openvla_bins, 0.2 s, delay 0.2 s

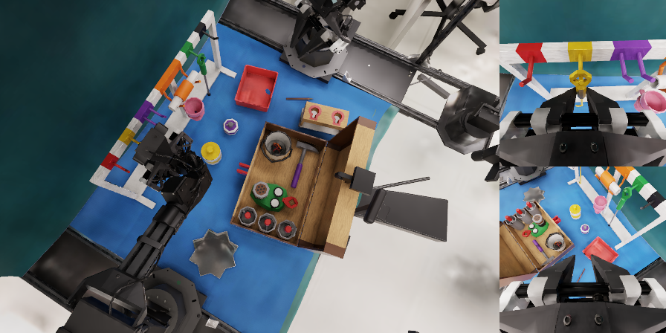R 117 -286 706, -61 53 59, -52 -83 21, 29. L -254 -37 737, -75 -27 60, 49 -84 23, 16. Camera 891, 0 -25 -97

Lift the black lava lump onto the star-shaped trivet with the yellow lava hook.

128 128 128 128 128 128 111 131 128 127 125 133 126 6
